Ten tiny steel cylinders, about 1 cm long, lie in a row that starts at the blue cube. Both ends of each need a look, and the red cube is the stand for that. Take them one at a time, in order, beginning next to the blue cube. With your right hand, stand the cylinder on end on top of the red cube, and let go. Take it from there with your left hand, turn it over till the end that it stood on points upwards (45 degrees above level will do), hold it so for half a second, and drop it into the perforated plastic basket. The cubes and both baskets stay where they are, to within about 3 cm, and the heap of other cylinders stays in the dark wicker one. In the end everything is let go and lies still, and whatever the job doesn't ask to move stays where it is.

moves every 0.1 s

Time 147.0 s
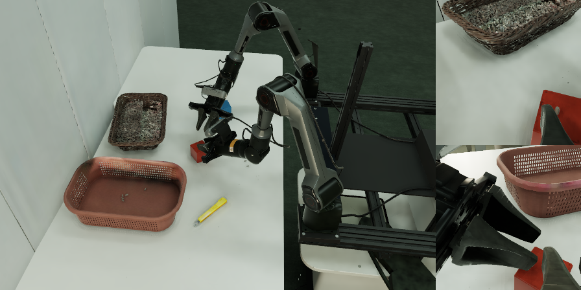C544 R487720495462534414409500540022 L487729486426540554560501580030

R511502523512503494500 L483505511502496503500
R509503520510503495500 L487504509501497502500
R505504513507502496500 L491506506501498502500
R502504508504502498500 L494507504
R501504504503501498500 L496506502501499502500
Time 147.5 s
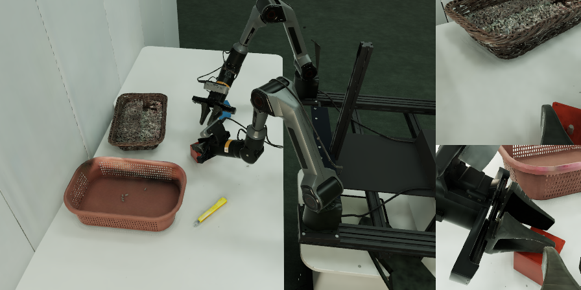C544 R490720500463543418409500542022 L482732489424538552557502582030

R500501501501500499500 L498503502
R499499499499500499500 L498501501
R498496497497499500500 L499501501
R497495496496499501500
R498497497497499500500
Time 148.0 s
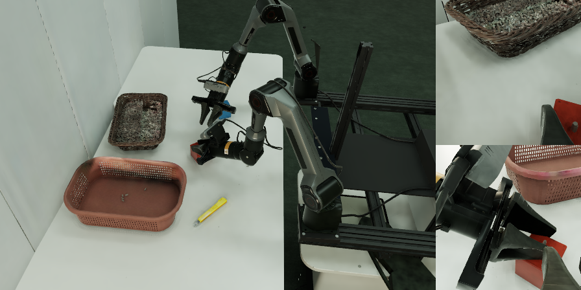C544 R490718499464541416408501540022 L482733489423537552556503582030

hold
hold
R498501501
R499501500
hold
hold
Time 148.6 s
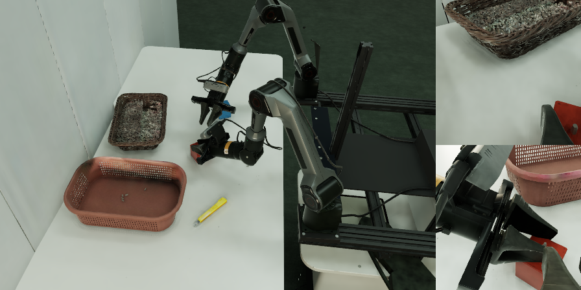C544 R490718499464540416408501540022 L482733489423536552556503582030

hold
R499501500500501500495 L500500500501500500495
R499501500500501500495 L500501500501500500495
R500501500500501500495 L500500500501500500495
L500500500500500500495
L500500501500500500495
